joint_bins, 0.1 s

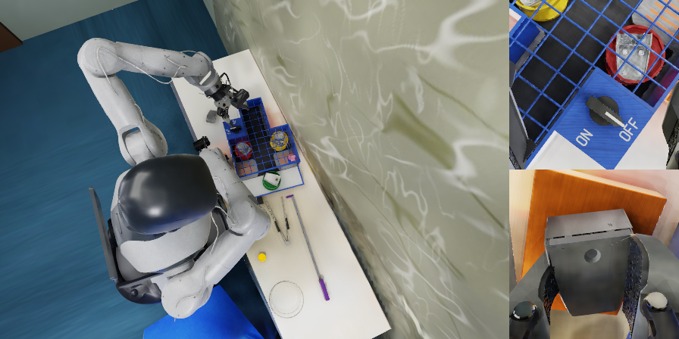R joints 23 -116 -29 -89 13 10 47, 212 212 33, 10 23 -97, 97 18 14, 40. L joints 68 36 -55 -121 6 -40 2, 344 306 231, 40 -61 -68, -84 -55 0, 79. Camera 227 -186 1360, 9 23 -97, 94 -33 1

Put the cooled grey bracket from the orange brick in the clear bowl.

129 128 128 128 128 127 128 66 128 128 128 128 128 128 128 166
